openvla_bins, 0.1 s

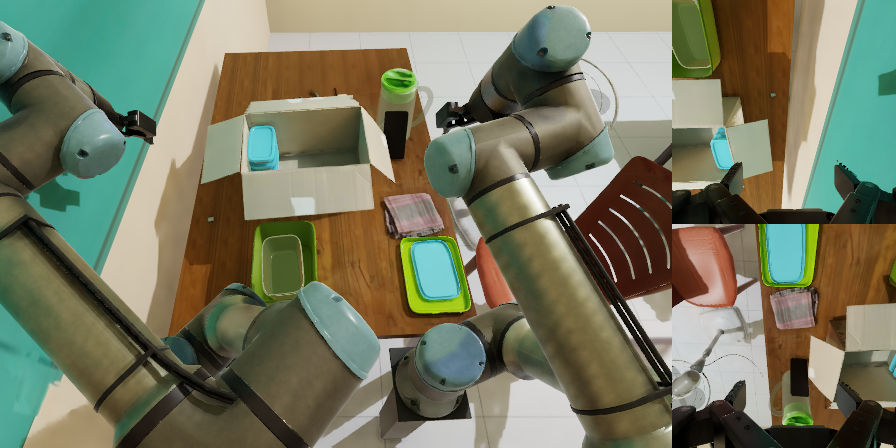R 258 -187 757, 0 9 100, -100 4 0, 88. L -398 -160 733, -5 10 99, -100 6 -5, 88. Camera 950, 0 -56 -83

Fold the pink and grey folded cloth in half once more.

127 129 132 125 127 123 255 128 128 128 128 128 128 255
